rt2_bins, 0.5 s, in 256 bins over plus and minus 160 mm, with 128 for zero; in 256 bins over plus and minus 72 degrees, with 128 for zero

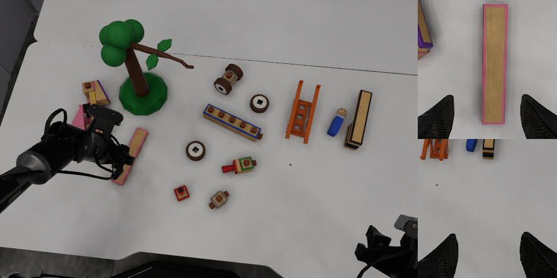R 198 -323 262, 60 -5 -80, -9 -100 -1, 49. L 321 240 95, 22 -5 -97, -20 -98 1, 55. Camera 108 -23 870, 34 5 -94, 15 -99 0

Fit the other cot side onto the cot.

0 128 128 128 128 128 128 129 147 124 105 128 129 127 114
